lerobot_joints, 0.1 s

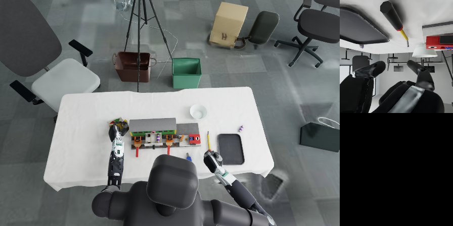R joints 2 -64 20 -127 118 -11 16, 314 -251 100, 86 -20 -47, 22 97 0, 38, tips 17 12 127, 21 79 147, 6 39 86, -11 34 83, -29 33 81. L joints -25 2 14 -80 -29 30 5, 476 306 70, 81 -18 -56, 25 97 4, 16, tips -35 14 128, -32 64 144, -11 34 85, 6 36 82, 22 39 80. Camera -10 -12 1197, 46 2 -89, 7 -100 2
{"right_j1.pos": 2.3, "right_j2.pos": -64.3, "right_j3.pos": 19.6, "right_j4.pos": -126.6, "right_j5.pos": 117.8, "right_j6.pos": -10.5, "right_j7.pos": 15.8, "right_grip.pos": 38, "right_thumb_x.pos": 17.0, "right_thumb_y.pos": 11.7, "right_thumb_z.pos": 127.2, "right_index_x.pos": 21.1, "right_index_y.pos": 78.6, "right_index_z.pos": 147.4, "right_middle_x.pos": 5.8, "right_middle_y.pos": 38.5, "right_middle_z.pos": 86.4, "right_ring_x.pos": -11.3, "right_ring_y.pos": 34.4, "right_ring_z.pos": 82.8, "right_little_x.pos": -28.5, "right_little_y.pos": 32.6, "right_little_z.pos": 80.7, "left_j1.pos": -24.9, "left_j2.pos": 2.4, "left_j3.pos": 14.5, "left_j4.pos": -80.2, "left_j5.pos": -28.8, "left_j6.pos": 29.6, "left_j7.pos": 4.9, "left_grip.pos": 17, "left_thumb_x.pos": -34.6, "left_thumb_y.pos": 14.2, "left_thumb_z.pos": 128.4, "left_index_x.pos": -32.0, "left_index_y.pos": 64.5, "left_index_z.pos": 143.7, "left_middle_x.pos": -11.5, "left_middle_y.pos": 34.3, "left_middle_z.pos": 84.6, "left_ring_x.pos": 6.1, "left_ring_y.pos": 36.2, "left_ring_z.pos": 82.4, "left_little_x.pos": 22.0, "left_little_y.pos": 38.5, "left_little_z.pos": 79.6}

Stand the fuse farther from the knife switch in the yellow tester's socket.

{"right_j1.pos": 2.3, "right_j2.pos": -64.3, "right_j3.pos": 19.6, "right_j4.pos": -126.6, "right_j5.pos": 117.8, "right_j6.pos": -10.5, "right_j7.pos": 15.8, "right_grip.pos": 44, "right_thumb_x.pos": 16.9, "right_thumb_y.pos": 12.2, "right_thumb_z.pos": 127.3, "right_index_x.pos": 21.1, "right_index_y.pos": 78.1, "right_index_z.pos": 147.4, "right_middle_x.pos": 5.8, "right_middle_y.pos": 38.5, "right_middle_z.pos": 86.4, "right_ring_x.pos": -11.3, "right_ring_y.pos": 34.4, "right_ring_z.pos": 82.8, "right_little_x.pos": -28.5, "right_little_y.pos": 32.6, "right_little_z.pos": 80.7, "left_j1.pos": -25.1, "left_j2.pos": 2.3, "left_j3.pos": 14.7, "left_j4.pos": -79.2, "left_j5.pos": -28.8, "left_j6.pos": 28.7, "left_j7.pos": 5.4, "left_grip.pos": 0, "left_thumb_x.pos": -34.6, "left_thumb_y.pos": 13.9, "left_thumb_z.pos": 128.4, "left_index_x.pos": -32.1, "left_index_y.pos": 64.8, "left_index_z.pos": 143.8, "left_middle_x.pos": -11.5, "left_middle_y.pos": 34.3, "left_middle_z.pos": 84.6, "left_ring_x.pos": 6.1, "left_ring_y.pos": 36.2, "left_ring_z.pos": 82.3, "left_little_x.pos": 22.0, "left_little_y.pos": 38.5, "left_little_z.pos": 79.6}
